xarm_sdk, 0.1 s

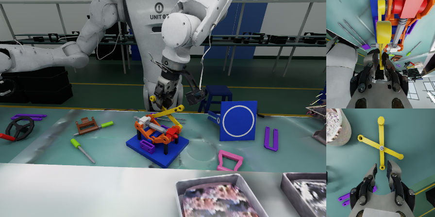R 308 -743 60, 38 -37 -85, -39 -89 21, 27. L 359 11 139, -13 -24 -96, 80 -60 4, 6. Camera 844 18 394, -87 0 -49, 0 100 0
right.set_servo_cartesian([308.4, -742.7, 59.6, 165.7, -29.3, -16.7])
right.set_gripper_position(192)
left.set_servo_cartesian([359.1, 10.9, 138.6, 177.7, 15.8, 52.6])
left.set_gripper_position(42)

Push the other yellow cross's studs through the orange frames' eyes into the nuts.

right.set_servo_cartesian([308.5, -742.5, 59.5, 165.8, -29.3, -16.7])
right.set_gripper_position(195)
left.set_servo_cartesian([364.7, 7.0, 139.5, 177.5, 15.7, 52.4])
left.set_gripper_position(0)
